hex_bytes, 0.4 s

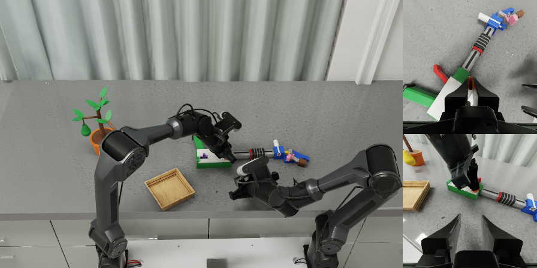R 130 1009 840, -40 51 76, 88 -3 48, 37. L 83 1009 946, 42 87 27, 56 -1 -83, 6. Camera 1065, 0 70 71, 100 0 0

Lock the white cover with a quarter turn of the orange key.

8008008008008008009EA7FB81A804A027FF497FFF
